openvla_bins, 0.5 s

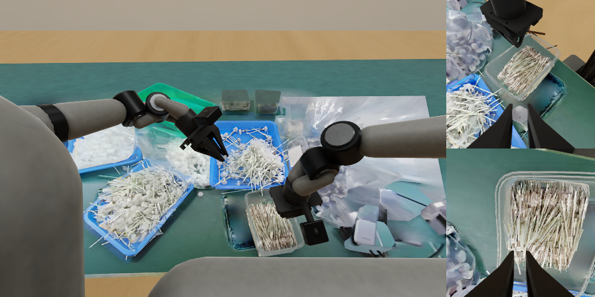R 167 167 560, 5 69 72, -98 17 -10, 11. L -2 18 544, 70 70 12, -59 67 -46, 13. Base. Camera 621, 0 -70 -72

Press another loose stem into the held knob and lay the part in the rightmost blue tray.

129 145 148 129 131 130 35 129 127 128 128 128 127 22 128 128 128
